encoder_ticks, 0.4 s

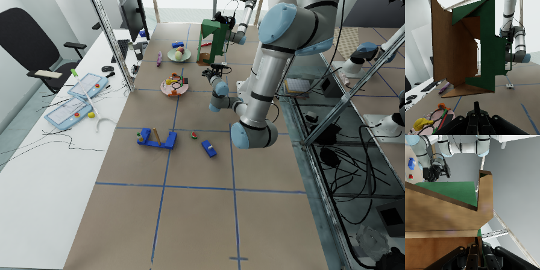R joints 18 -98 106 50 65 -83, 347 -311 400, 54 77 33, -13 -30 94, 4. L joints -23 -112 -91 -187 -93 -2, 374 40 234, 27 -94 -23, -95 -22 -22, 0. Camera 388 1115 996, 1 -56 -83, -100 -3 1
2249,939,3254,2617,2783,1105,4,1783,776,1012,-84,991,2023,0

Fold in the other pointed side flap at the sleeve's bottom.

2249,939,3254,2617,2783,1105,0,1772,752,1036,-86,1008,2020,0
